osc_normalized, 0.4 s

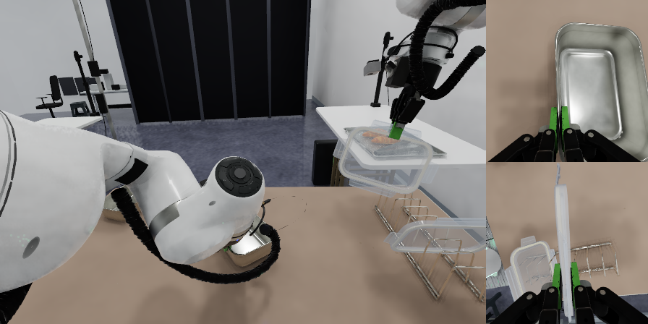R 555 -390 293, -15 27 -95, 95 -23 -21, 13. L 439 39 51, 49 15 -86, 53 -84 15, 7. Camera -35 -45 502, 91 6 -42, 4 -100 -6

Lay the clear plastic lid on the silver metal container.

[0.058, 0.318, -0.108, 0.201, 0.385, -0.157, 1.00, 0.000, 0.000, 0.000, 0.000, 0.000, 0.000, 1.00]
